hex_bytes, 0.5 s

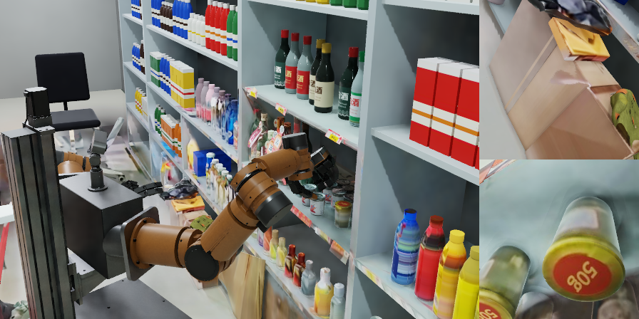R 293 800 1853, 41 90 -13, -69 21 -69, 72, tips -96 -68 154, -118 -143 154, -94 -163 152, -37 -90 43, -19 -109 35. L -472 1172 2530, 58 60 55, 45 -80 40, 151, tips -94 46 167, -183 208 115, -160 232 111, -37 91 43, -19 109 35. Base. Head -30 19. Camera 893, 0 34 94, 100 0 0

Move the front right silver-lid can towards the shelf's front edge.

7DC819861800800800855800800800800800800800800800800800800800800800800800800800800800000800800800800800800800800800800800800800800800800800800800800
